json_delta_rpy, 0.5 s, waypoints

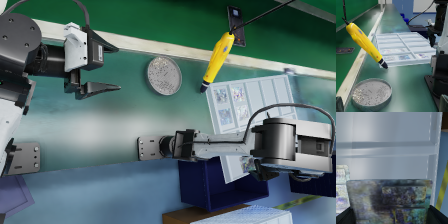R -80 -533 72, -4 -15 -99, -99 -15 6, 57. L 168 16 224, -1 -100 -1, -100 1 1, 78. Camera 4 196 702, 13 -53 -84, -8 -85 53

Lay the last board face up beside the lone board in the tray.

{"right": {"position": {"x": -1.3, "y": 4.5, "z": -21.2}, "rotation": {"roll": 4.5, "pitch": -1.3, "yaw": -0.3}, "grip": 0.52}, "left": {"position": {"x": -0.1, "y": 0.0, "z": -0.2}, "rotation": {"roll": 0.0, "pitch": 0.2, "yaw": 0.0}, "grip": 0.80}}
